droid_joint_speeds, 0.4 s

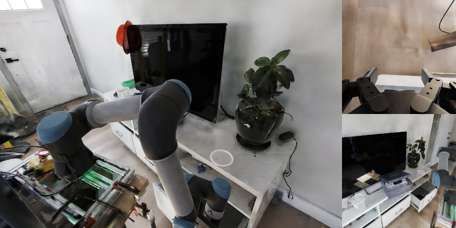R joints -263 -16 94 -159 -110 115, 115 -542 -195, -36 10 -93, 28 96 0, 76. Camera -222 -631 678, 73 44 -52, 47 -88 -8

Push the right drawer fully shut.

[-0.01, 0.19, -0.15, 0.00, 0.00, 0.06, 0.10]
